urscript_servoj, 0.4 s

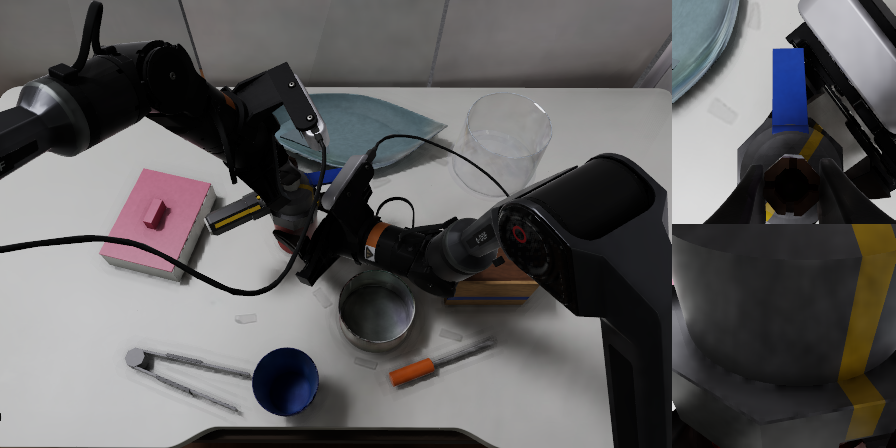R joints 30 131 -52 -32 -56 6, 362 33 60, 47 81 -35, 87 -50 0, 62. L joints -28 107 -80 -23 46 48, 362 36 185, 20 -44 -88, -90 -44 1, 21. Camera 0 -28 706, 48 0 -88, 1 -100 0
servoj([0.5160, 2.2843, -0.9025, -0.5659, -0.9782, 0.1022]) # right
rq_move(97) # right
servoj([-0.4894, 1.8652, -1.3920, -0.3995, 0.8079, 0.8448]) # left
rq_move(200) # left

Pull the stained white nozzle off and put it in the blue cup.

servoj([0.5157, 2.2821, -0.9003, -0.5694, -0.9674, 0.1045]) # right
rq_move(123) # right
servoj([-0.4947, 1.8317, -1.4733, -0.3563, 0.9188, 0.7675]) # left
rq_move(225) # left
